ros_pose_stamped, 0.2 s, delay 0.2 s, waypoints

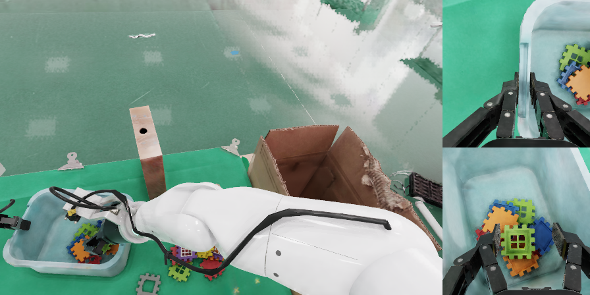R 533 123 97, 38 52 -76, 86 -51 8, 64. L 566 282 108, 28 -14 -95, -26 -96 7, 13. Camera 222 -55 745, 60 -22 -77, -23 -97 10
right_pose: {position: {x: 0.5329, y: 0.1232, z: 0.0969}, orientation: {x: -0.809, y: -0.476, z: -0.316, w: 0.137}}
right_gripper: {position: 0.0641}
left_pose: {position: {x: 0.5660, y: 0.2817, z: 0.1081}, orientation: {x: 0.979, y: -0.125, z: 0.151, w: 0.055}}
left_gripper: {position: 0.0135}

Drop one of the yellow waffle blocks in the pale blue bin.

right_pose: {position: {x: 0.5304, y: 0.1263, z: 0.0966}, orientation: {x: -0.811, y: -0.474, z: -0.312, w: 0.142}}
right_gripper: {position: 0.0647}
left_pose: {position: {x: 0.5653, y: 0.2825, z: 0.1075}, orientation: {x: 0.980, y: -0.124, z: 0.148, w: 0.054}}
left_gripper: {position: 0.0031}
